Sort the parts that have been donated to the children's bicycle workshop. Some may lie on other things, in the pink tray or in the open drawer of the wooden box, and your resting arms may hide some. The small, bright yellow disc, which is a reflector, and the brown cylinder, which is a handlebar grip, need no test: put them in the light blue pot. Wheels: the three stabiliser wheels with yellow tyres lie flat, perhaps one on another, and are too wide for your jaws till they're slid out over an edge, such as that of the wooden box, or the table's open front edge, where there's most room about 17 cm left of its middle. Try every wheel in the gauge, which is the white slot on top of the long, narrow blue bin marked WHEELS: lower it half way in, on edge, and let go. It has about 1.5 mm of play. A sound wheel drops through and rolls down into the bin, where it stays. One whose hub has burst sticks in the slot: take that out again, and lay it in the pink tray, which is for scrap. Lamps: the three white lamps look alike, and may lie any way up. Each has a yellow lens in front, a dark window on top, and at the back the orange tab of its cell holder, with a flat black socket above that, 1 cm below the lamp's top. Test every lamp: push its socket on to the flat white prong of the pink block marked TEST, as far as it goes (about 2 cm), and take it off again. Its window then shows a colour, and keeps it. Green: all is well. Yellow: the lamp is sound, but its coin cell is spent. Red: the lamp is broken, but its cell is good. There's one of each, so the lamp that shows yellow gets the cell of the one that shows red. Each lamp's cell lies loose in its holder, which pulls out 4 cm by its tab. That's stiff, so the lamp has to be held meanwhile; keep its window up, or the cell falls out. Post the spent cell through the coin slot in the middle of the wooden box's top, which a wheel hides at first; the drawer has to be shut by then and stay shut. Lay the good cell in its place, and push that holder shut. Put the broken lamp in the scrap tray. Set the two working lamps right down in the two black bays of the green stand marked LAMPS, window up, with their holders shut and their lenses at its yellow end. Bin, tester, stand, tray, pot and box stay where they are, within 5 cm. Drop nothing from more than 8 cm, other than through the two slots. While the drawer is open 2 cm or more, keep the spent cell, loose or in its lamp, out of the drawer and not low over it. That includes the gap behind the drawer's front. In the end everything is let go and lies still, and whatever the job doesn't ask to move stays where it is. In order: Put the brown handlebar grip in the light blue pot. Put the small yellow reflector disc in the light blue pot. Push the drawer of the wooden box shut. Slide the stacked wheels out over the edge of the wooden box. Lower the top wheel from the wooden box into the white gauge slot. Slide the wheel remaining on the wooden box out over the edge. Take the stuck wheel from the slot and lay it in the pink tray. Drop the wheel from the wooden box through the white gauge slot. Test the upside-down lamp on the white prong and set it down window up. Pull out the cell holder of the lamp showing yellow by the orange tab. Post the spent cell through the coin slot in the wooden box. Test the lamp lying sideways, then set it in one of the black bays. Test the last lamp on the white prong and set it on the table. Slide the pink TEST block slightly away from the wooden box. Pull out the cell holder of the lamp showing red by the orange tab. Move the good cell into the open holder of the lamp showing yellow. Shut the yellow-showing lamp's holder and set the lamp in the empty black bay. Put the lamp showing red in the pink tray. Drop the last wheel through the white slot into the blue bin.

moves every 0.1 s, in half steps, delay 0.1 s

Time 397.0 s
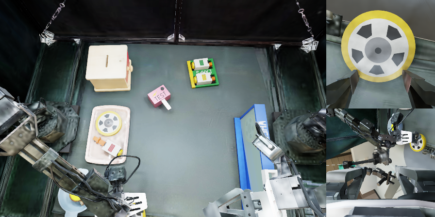C569 R519605244414549488450413505049 L469690240501600499402501481061

L494510491
L495510492
L495510492
L495510492
L495510492
L496496495
L498482499
L506478501499514502500
L516478505498526499500
L525480508499534497500
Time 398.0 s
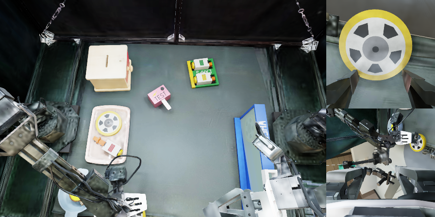C569 R519605244414549488450413505049 L468689240500600500401500487061

L530484512498536496500
L530490516499538497500
L528494515499538497500
L528498515500538500500
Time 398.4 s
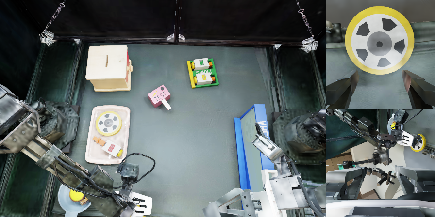C569 R519605244414549489450413505049 L472687242501600499401501513061

L527502514500536500500
L520510510500524500500
L513518506500512500500
L509514501
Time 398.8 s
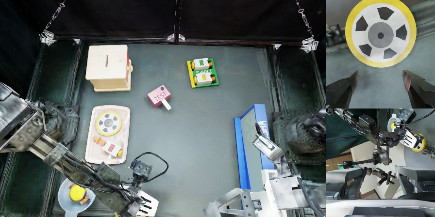C569 R519605244414549489450413505049 L476688244500600499405500532061

L507514500
L507516500
L507516500
L504520500
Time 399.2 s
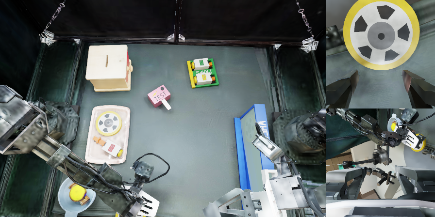C569 R519605244414549489450413505049 L476690244500600499406500534061

L503520502
L502518504
L500514504
L500510504
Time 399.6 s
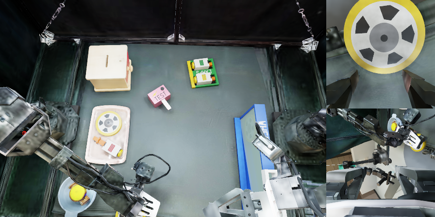C569 R519605244414549489450414505049 L477692243501600499406501534061

L499510506
L499508506
L499508506
L500508504
L500508504
L500506504
L500506504
L500506504
L500506504
L501504503
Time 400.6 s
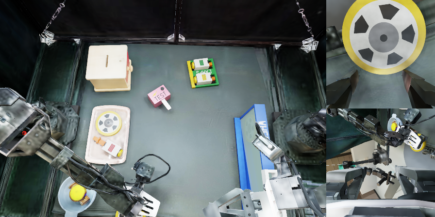C569 R519605244414549489450414505049 L477692243500600499406501534061

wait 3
L498500496
L495502490
L495502490
L493500484
L492498479
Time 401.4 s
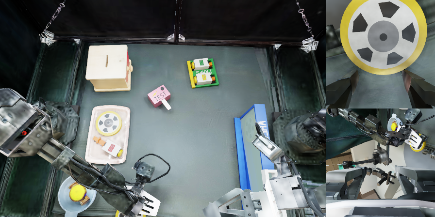C569 R519605244414549489450414505049 L477693244500600499406500533061

L495496478
L497494477
L497494475
L497494477
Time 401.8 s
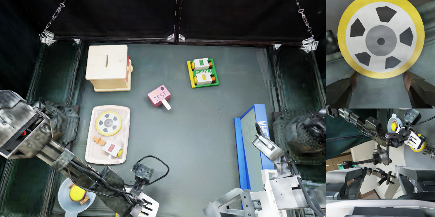C569 R519605244414549489450414505049 L476694242499600500406500533061

L495494474
L495494474
L496494476
L497494482
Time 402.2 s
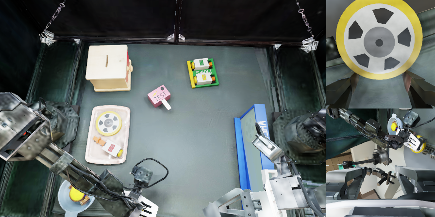C569 R519605244414549489450414505049 L475694240500600500406500533061

L499494486
L499494486
L499494486
L498494487
L500494488
L498494487
L498494487
L498494487
L498494487
L498494487
L500496488
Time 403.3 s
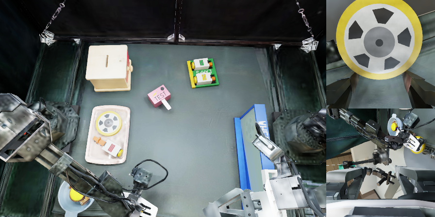C569 R519605244414549489450414505049 L475693239500600500406500533061

L501498494
hold
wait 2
L505484508
L506468518
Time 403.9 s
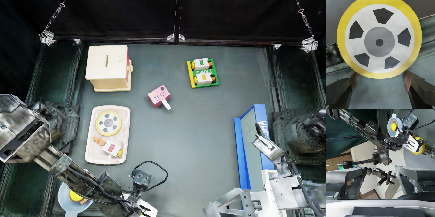C569 R519605244414549489450414505049 L475693238500600499406500534061

L505438515501502498500
L507410511500506496500
L508414502508520491500
L503432499513530489500
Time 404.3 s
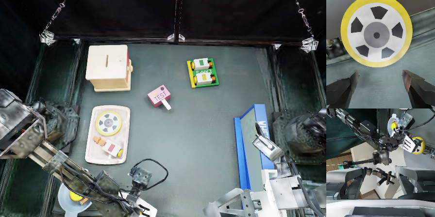C569 R519605244414549489450414505049 L475686240499600502407498536061

L498452492516538489500
L497460489517540487500
L497464489517540487500
L499466490519540488500
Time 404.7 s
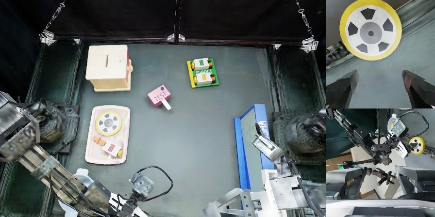C569 R519605244414549489450413505049 L474680239505599512417498555061

L500468493519540488500
L501470491519540488500
L501474491519540488500
L501474491519538488500
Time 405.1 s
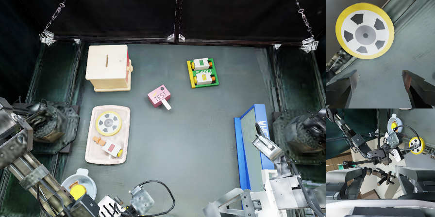C569 R519605244414549489450413505049 L473676237515597522432494573061

L499476490521538489500
L500478493521540489500
L500482493522540490500
L500482493523538489500
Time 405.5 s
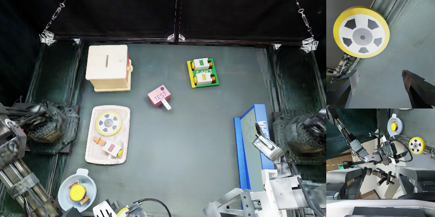C569 R519605244414549489450413505049 L473673234526592528451487586061

L499486495523538489500
L499490495523540489500
L498494496524540491500
L498492496524538491500
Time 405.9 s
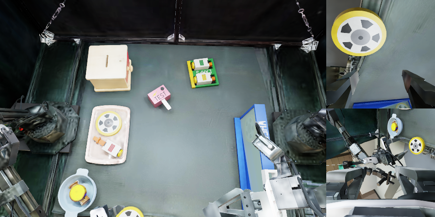C569 R519605244414549489450413505049 L472671232539586532472478593061

L498494496525538490500
L498496496525538490500
L499496495525538490495
L498496496527538491495
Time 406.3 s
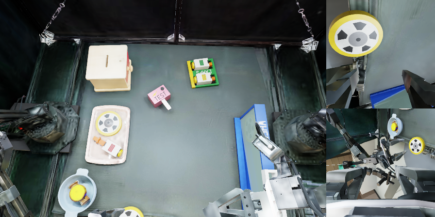C569 R519605244414549489450413505049 L471670230551579534492466594060

L498498496527538491500
L497498493525538490500
L499498495525538490500
L497498493526538488500
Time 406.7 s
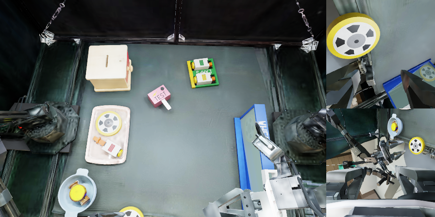C569 R519605244414549489450413505049 L470670228562572532510452587057

L497494493525538490500
L497494493525540490500
L499494495523538489494
L500488493523538489494
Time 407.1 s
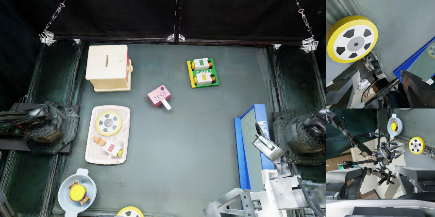C569 R519605244414549489450413505049 L469671226573563527527438574055

L496484491523538489500
L496484491523538489500
L497484489522538487500
L498488487523536486500
